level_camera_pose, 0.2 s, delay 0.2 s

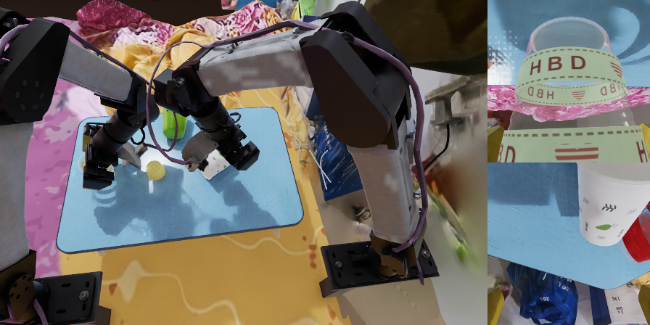R 4 540 386, 28 94 21, -64 2 77, 94. L -333 601 359, -67 72 -20, 28 -1 -96, 93. Camera 662, 5 84 53, 100 -6 0
R501635346528594521436502577094 L417650340433572480528499404093

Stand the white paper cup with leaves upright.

R494637346527594521436501577094 L415640339433571480528499404094
